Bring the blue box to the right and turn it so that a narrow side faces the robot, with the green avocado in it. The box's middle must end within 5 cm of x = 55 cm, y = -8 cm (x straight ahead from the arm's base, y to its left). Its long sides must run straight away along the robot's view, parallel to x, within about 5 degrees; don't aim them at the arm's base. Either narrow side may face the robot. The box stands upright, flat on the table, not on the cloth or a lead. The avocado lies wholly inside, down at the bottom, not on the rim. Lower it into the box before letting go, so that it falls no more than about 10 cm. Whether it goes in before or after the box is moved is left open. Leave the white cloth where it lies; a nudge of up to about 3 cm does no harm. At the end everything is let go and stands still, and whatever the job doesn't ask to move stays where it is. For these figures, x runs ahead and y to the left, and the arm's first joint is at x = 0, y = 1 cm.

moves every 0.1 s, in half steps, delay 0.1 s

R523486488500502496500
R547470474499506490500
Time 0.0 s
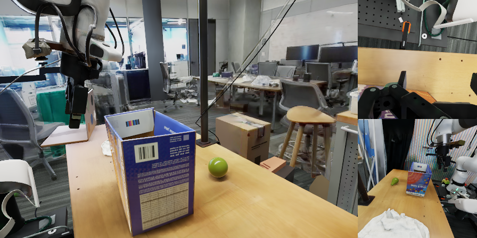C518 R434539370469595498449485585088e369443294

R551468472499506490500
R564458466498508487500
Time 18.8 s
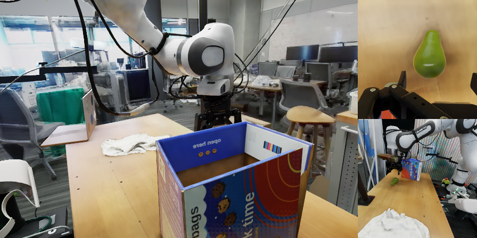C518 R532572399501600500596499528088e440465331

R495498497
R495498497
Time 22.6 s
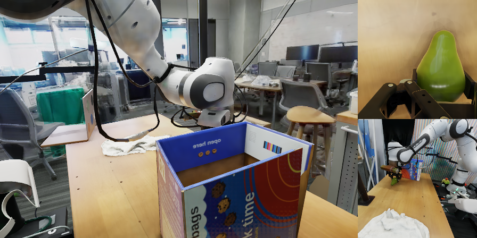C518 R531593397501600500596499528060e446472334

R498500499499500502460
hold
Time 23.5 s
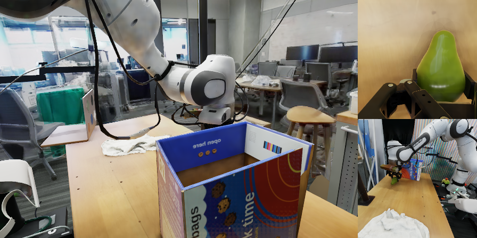C518 R532590397500600499596500528060e445471334

R471338462503494499490
R458336452503490502490
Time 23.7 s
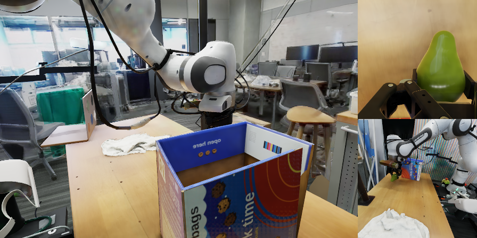C518 R533577395501600498596499528060e441466332

R449344445505488503490
R442352441505488503490
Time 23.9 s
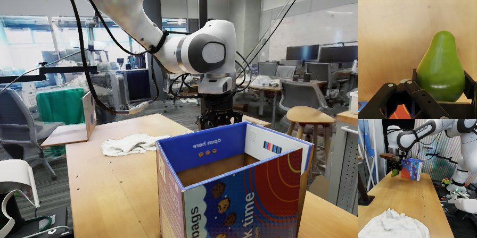C518 R532568393501600497596499529060e438462330

R440358437505488503490
R439360434505488503490
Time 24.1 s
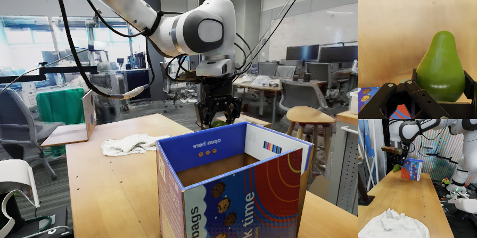C518 R530557389501600497595500531060e433457327

R441368426505488503490
R446374418505488503490
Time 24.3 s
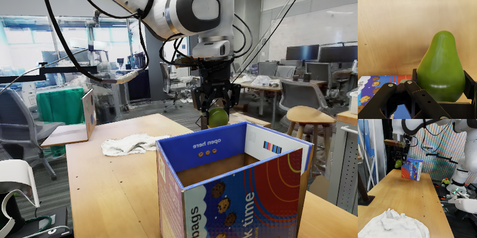C518 R526543384501600497594500533060e426452323

R456402409506488501490
R465430405506488501490
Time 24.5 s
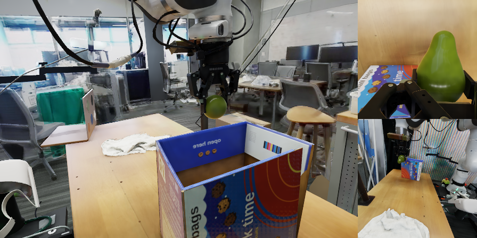C518 R525536379501600497594500535060e422449321

R472454405508490502490
R477476405508490502490
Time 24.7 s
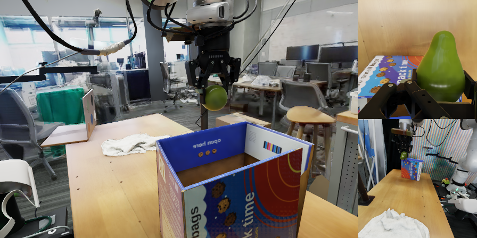C518 R524529370501600497593500536060e417447318

R482486404506490501490
R483492402506490501490
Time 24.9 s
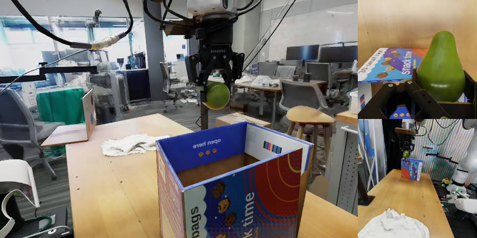C518 R524528365501600497593501537060e415446316

R480496431506492501490
R482500432506492501490
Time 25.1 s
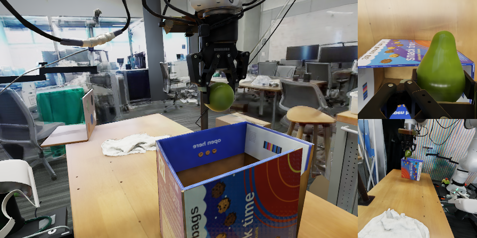C518 R524527358500600497592501538060e414445315

R482502432507490500490
R483502425507490500490
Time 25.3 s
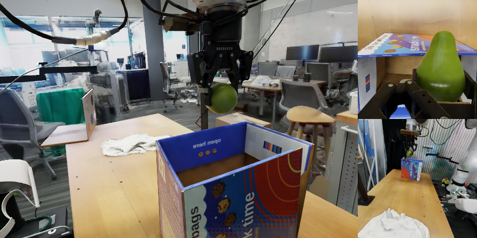C518 R524527353500600497592501539060e413444313

R485502434507492500490
R487504444508492498490
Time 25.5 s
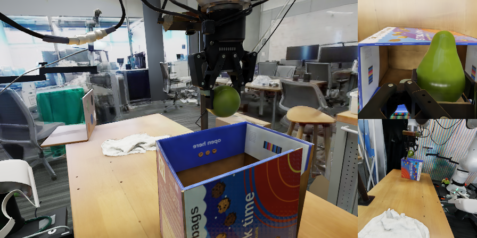C518 R524527347499600496592502540060e412444312

R486506457508492498490
R487506467508492498490
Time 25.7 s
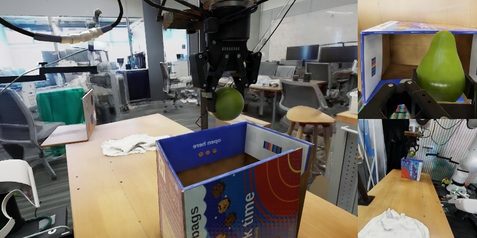C518 R524528342499600496591503541060e411444311

R488506472508494498490
R492506479509494496490
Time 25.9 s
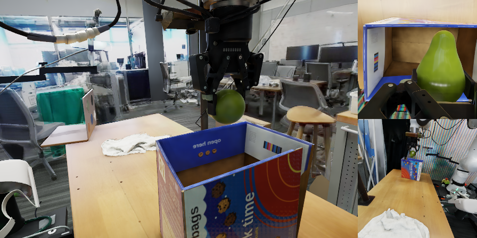C518 R524528339498600496591503542060e410443311

R492506482509494496490
R494504483507494495490
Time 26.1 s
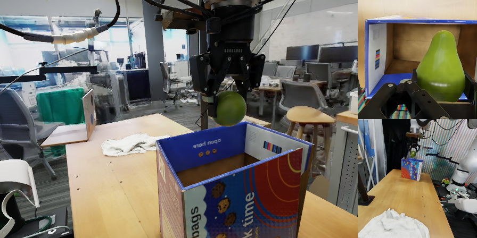C518 R524529337498600496591504542060e410443310

R494504483507494495490
R494504483508494493490
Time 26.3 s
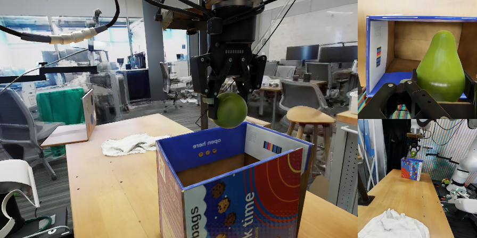C518 R524529336497600496591504542060e410443310

R494504487508494493490
R494502494508494493490
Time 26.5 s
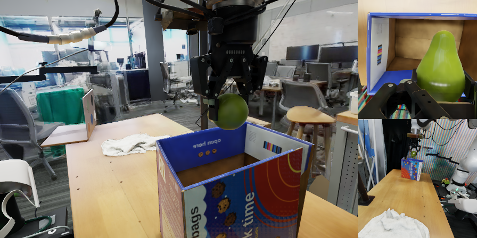C518 R524529334497600496590504542060e410443310

R496502500508496493490
R495502504508496493490
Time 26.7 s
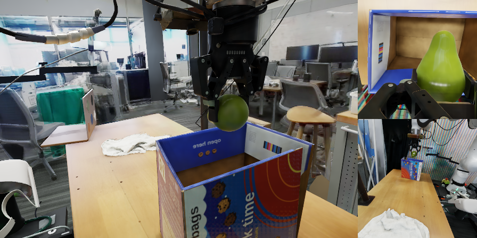C518 R524529333497600496590504543060e410443310

R495502504508496493490
R497502505508496493490
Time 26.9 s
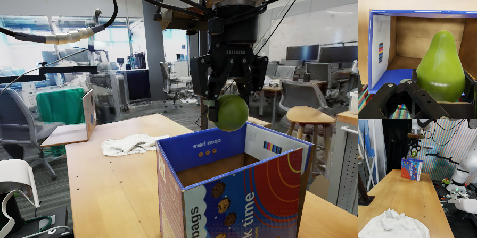C518 R524529334497600497590504543060e409443310

R496500502506496494490
R496500500505498496490
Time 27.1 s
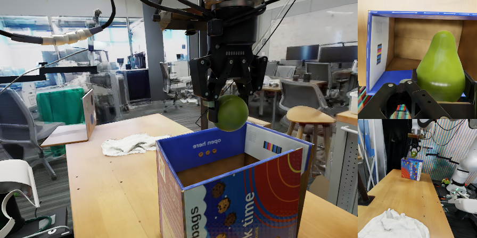C518 R524529334499600498590502544060e409443310

hold
hold
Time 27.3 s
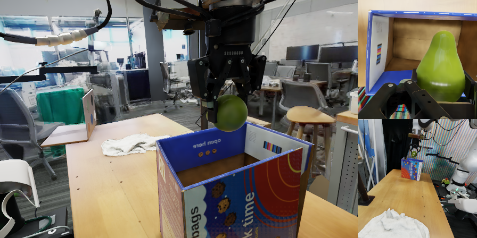C518 R523529334500600500590500544060e407443309

hold
R503500502
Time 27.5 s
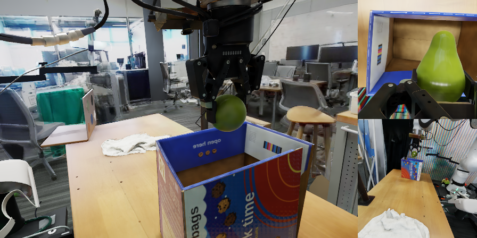C518 R523529334500600500590500544060e406442309

R503500502
R503500502
R504500500
R504500500
R506530501
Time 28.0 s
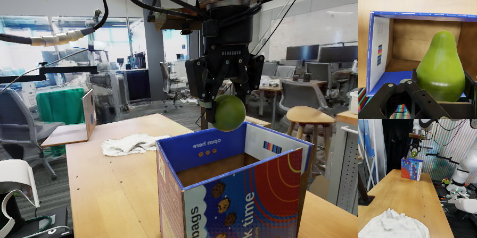C518 R523529334500600500590500544060e406442309

R506560501
R506562501
R504578500
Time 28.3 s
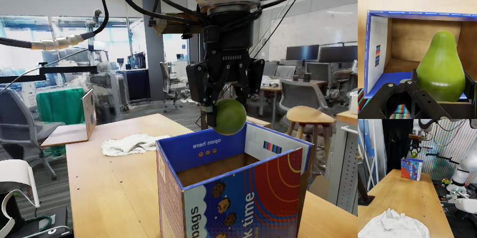C518 R523532334501600500590499544060e407442309

R503586502
R503586502
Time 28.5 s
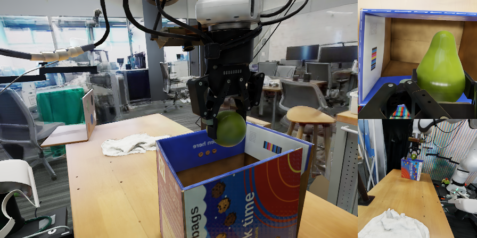C518 R523539334500600500590500544060e409443310

R502594501
R501598503
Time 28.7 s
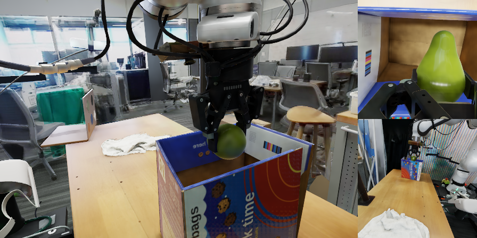C518 R523544334500600500590500544060e411443310

R501592503
R501594503
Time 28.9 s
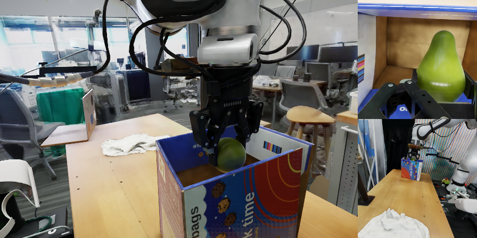C518 R524551334500600500590500544060e413444310

R501590503
R501582503
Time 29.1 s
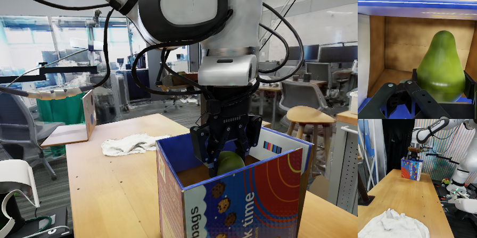C518 R523558334500600500590500544060e415445311

R501566505
R501554505
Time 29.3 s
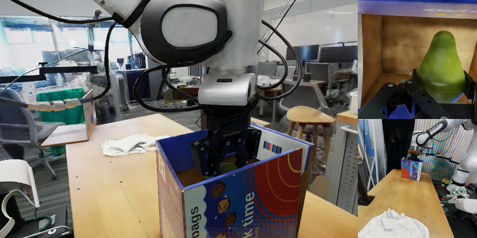C518 R523564333500600500590500544060e418446311

R501544505
R501538505
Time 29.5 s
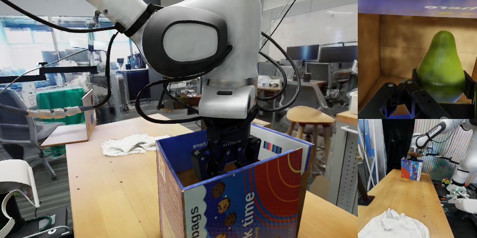C518 R524568333500600501590500544060e420447311

R501534505
R500530507
